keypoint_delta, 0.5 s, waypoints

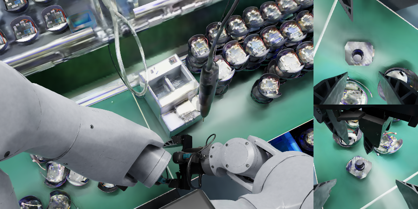R 15 732 97, -74 67 7, 9 -1 100, 82. L -66 738 90, -12 99 6, -56 -2 -83, 44. Camera 802, 0 94 35, 100 0 0

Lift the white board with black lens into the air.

R500500500500500500500500500 L462492496480499512543503483
